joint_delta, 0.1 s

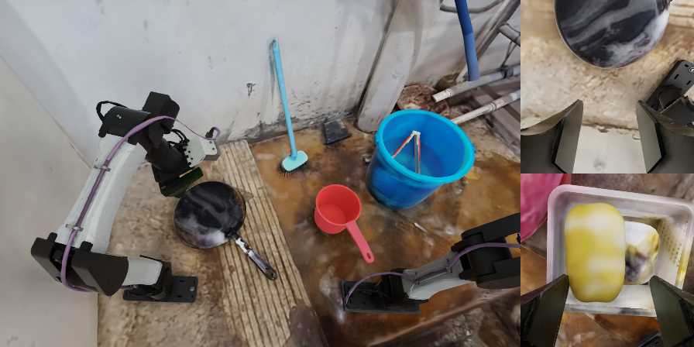R joints -93 97 102 -62 23 28, -69 -698 256, -41 -48 -77, -78 62 3, 85. L joints -12 76 89 -90 14 52, 206 251 254, 16 -28 -95, -91 -42 -4, 57. Camera -165 46 877, 55 0 -84, 3 -100 2

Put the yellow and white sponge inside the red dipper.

R496470440559475488500 L500500500500500500499
